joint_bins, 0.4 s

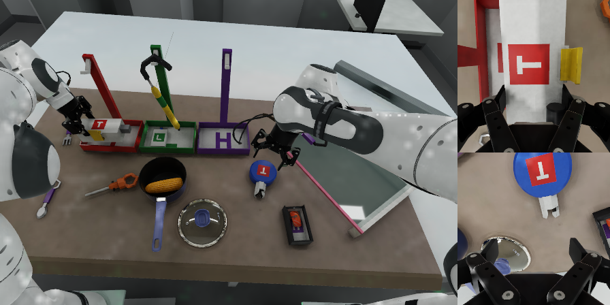R joints 14 -2 8 -122 20 113 37, 441 -146 177, -21 25 -95, -41 -90 -14, 88. L joints -37 21 54 -108 -34 114 122, 592 519 122, 2 -23 -97, -100 -4 -1, 73. Camera 5 0 851, 57 -2 -82, 4 -100 5

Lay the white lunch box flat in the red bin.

131 115 134 113 101 142 130 255 136 137 123 140 122 123 129 95
